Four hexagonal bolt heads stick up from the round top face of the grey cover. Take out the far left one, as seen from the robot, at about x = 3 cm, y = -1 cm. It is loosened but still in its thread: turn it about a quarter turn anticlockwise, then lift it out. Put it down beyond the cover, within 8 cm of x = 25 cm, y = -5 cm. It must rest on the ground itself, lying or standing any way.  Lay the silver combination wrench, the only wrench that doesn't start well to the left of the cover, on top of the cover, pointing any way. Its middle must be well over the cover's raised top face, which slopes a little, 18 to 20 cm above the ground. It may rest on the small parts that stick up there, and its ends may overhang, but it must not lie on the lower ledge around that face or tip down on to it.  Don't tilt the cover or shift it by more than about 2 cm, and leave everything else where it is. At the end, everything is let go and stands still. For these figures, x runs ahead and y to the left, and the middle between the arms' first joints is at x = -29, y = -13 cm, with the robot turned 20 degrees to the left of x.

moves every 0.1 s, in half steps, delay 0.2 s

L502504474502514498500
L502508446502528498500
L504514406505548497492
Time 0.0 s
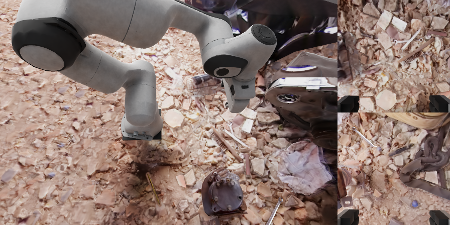C566 R563651182502600499504499400078e447566178 L555653338497600499506499400078e442566333

L504520377507562497492
L503528355507572497489
L504534345508578497494
L504540343506582499485
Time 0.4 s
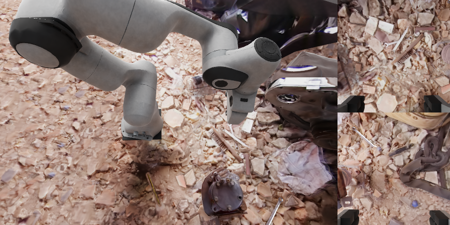C566 R563651182502600499504499400078e447566178 L556653326500600503484503401066e442566335

L509544342508582501500
L511542342508582503485
L515540341508582503495
L519538339510584503485
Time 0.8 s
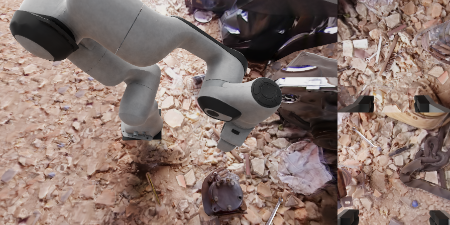C566 R563651182502600499504499400078e447566178 L556656302506600507446509416045e447564338

L521540337510584501495
L525550344512582502490
L526562348512582500500
L528578377512568502500
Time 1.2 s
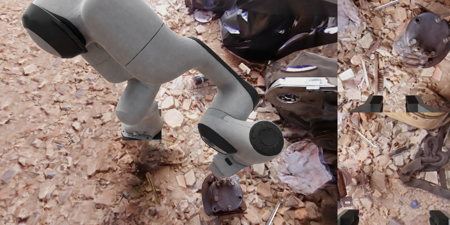C566 R563651182502600499504499400078e447566178 L556659279511599507417513446026e459561335

L528590401510554503500
L525588439507534505500
L524580463503520505500
L517556480504510503500
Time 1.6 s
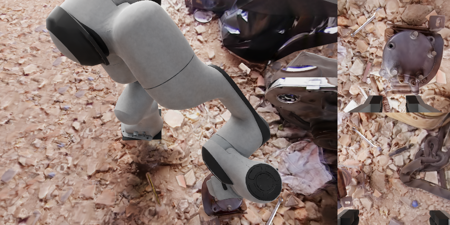C566 R563651182502600499504499400078e447566178 L558668262515599508404516475026e474559327

L514532490502506500500
L513516496
L512508498
L510506499
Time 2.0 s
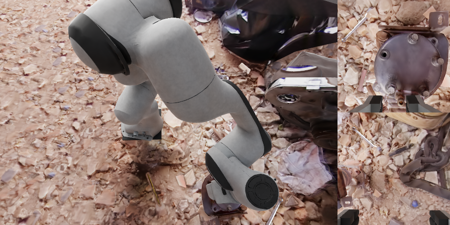C566 R563651182502600499504499400078e447566178 L559676258513599508403515481026e482560323

L510508499
L508508499
L506508499
L503508496
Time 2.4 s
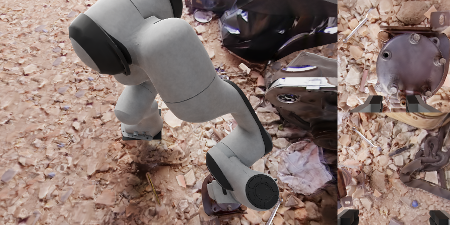C566 R563651182502600499504499400078e447566178 L560676259515599508403516482026e483560323

L501506496
L499504496
hold
hold
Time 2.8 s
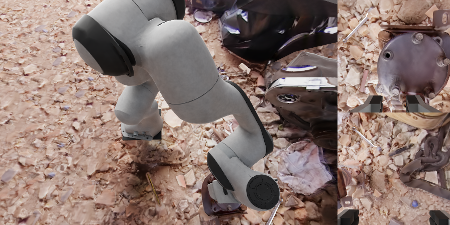C566 R563651182502600499504499400078e447566178 L561677258514599508403516482026e484560323

hold
hold
hold
hold
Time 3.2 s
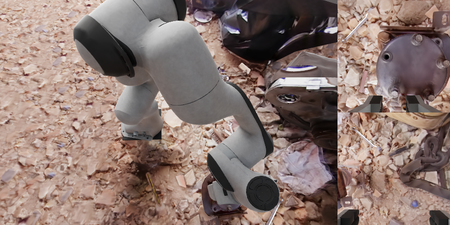C566 R563651182502600499504499400078e447566178 L561677258514599508403515482026e485560322

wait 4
L500508502
L502518500500498500500
L502522500
L500528500
L500532500
L500532500
L500528500
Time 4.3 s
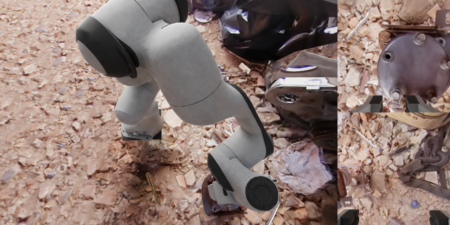C566 R563651182502600499504499400078e447566178 L561678258515599508403516481026e486560322

L500526502
L500524502
L500520502
L498516502
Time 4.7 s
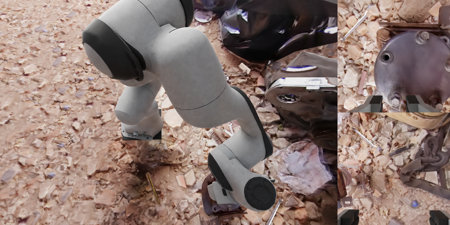C566 R563651182502600499504499400078e447566178 L562681258515599508403516481026e488561321

L498512502
L498510502
L498508502
L498508502
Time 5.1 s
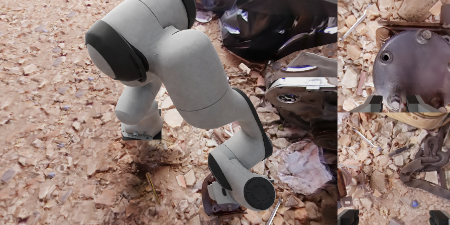C566 R563651182502600499504499400078e447566178 L562683258514599508403516481026e489561320

L498508502
L498508502
L500506502
hold
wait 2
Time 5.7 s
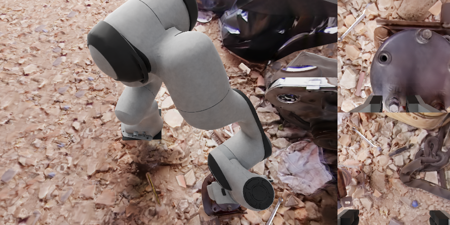C566 R563651182502600499504499400078e447566178 L562684258514599508403515481026e490561320

hold
L500498502500498500474
L500498502500498500474
L500498502500498500490
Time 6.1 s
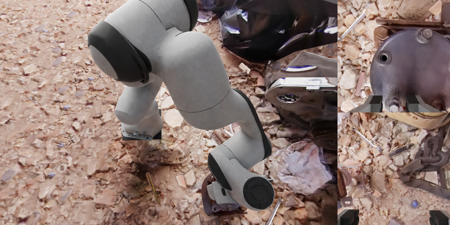C566 R563651182502600499504499400078e447566178 L562684258514599508403515481018e490561320

L500498502500500500491
L500498502500500500491
L500498502498482500491
L500498502496464497491
L502498502491434495491
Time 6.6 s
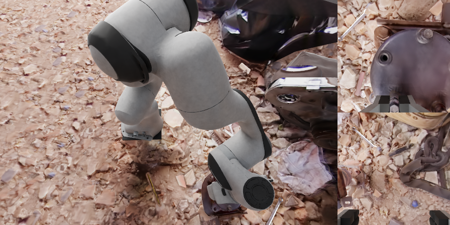C566 R563651182502600499504499400078e447566178 L562684258514599508403515479010e490561320

L502498502489414492491
L502498502485394492491
L501498504483384491491
L501498504483378491491
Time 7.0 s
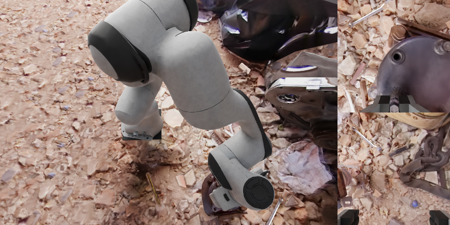C566 R563651182502600499504499400078e447566178 L562684258514599508417516447010e490561320

L499498504481374491491
L499498504483382491490
L497498504485392492490
L498498502487410494490
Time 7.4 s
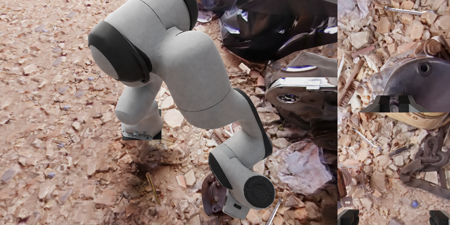C566 R563651182502600499504499400078e447566178 L563684259515599508467512407010e490561320

L498498502489426494490
L496498499492454497490
L496498499496474499490
L496492497498490502490
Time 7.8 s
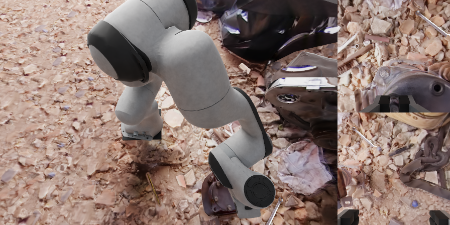C566 R563651182502600499504499400078e447566178 L563683259515599508513506401010e490561321

L494486497
L492474497
L491462495
L491450495
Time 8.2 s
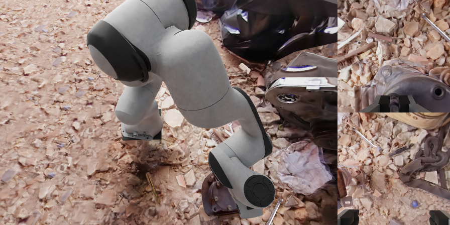C566 R563651182502600499504499400078e447566178 L563683259515599508519505402010e490561321

L489440494
L489438492
L487442492
L489454494
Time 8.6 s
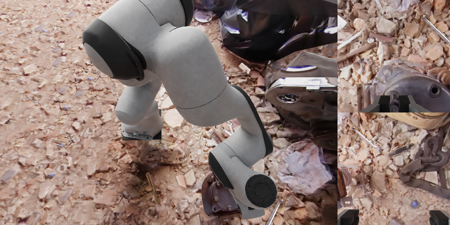C566 R563651182502600499504499400078e447566178 L562680259515599508522505402010e488561321

L489466494
L487476494
L485480492499504506490
L485480492499504506490
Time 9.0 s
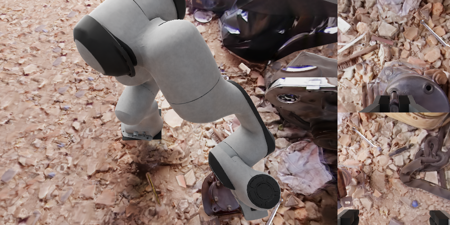C566 R563651182502600499504499400078e447566178 L563676259516598508522505403010e484560323

L489482492
L493484495
L496490497
hold
